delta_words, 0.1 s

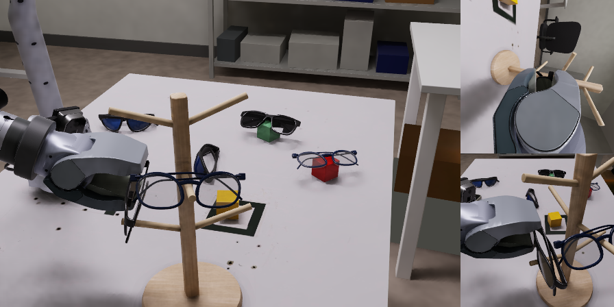R -136 408 675, 92 38 -3, 39 -92 3, 44. Camera 594, 0 48 88, 100 0 0

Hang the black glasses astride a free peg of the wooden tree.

R right 1 down 2 tipaway 0 close 11
